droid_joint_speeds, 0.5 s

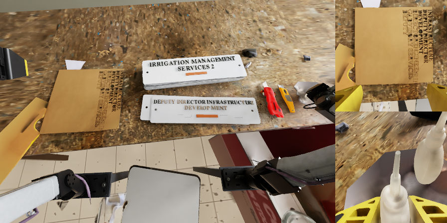R joints -49 114 52 30 0 7, 325 -685 51, 56 -64 -53, -79 -60 -10, 25. L joints 13 78 97 -83 5 11, 275 360 304, 44 1 -90, 2 -100 -1, 67. Camera 60 -2 557, 37 -2 -93, -4 -100 1

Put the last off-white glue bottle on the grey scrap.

[0.00, 0.00, 0.00, 0.00, -0.01, 0.00, 0.77, 0.00, 0.00, 0.00, 0.00, 0.00, 0.00, 0.28]
